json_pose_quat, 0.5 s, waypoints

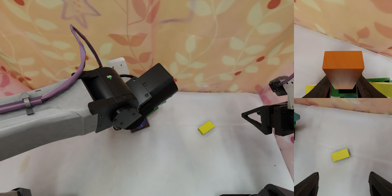R 227 -301 191, 50 36 -79, 26 -93 -26, 57. L 297 73 199, 69 21 -69, 32 -95 3, 28. Camera 53 3 574, 52 -1 -86, -1 -100 0
{"right": {"position": [0.227, -0.301, 0.191], "rotation": [0.163, -0.942, -0.089, -0.279], "gripper": 0.057}, "left": {"position": [0.297, 0.073, 0.199], "rotation": [0.051, -0.906, -0.155, -0.391], "gripper": 0.028}}

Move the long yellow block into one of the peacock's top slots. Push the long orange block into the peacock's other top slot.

{"right": {"position": [0.227, -0.301, 0.190], "rotation": [0.164, -0.942, -0.087, -0.278], "gripper": 0.058}, "left": {"position": [0.289, 0.068, 0.191], "rotation": [0.054, -0.907, -0.162, -0.385], "gripper": 0.000}}
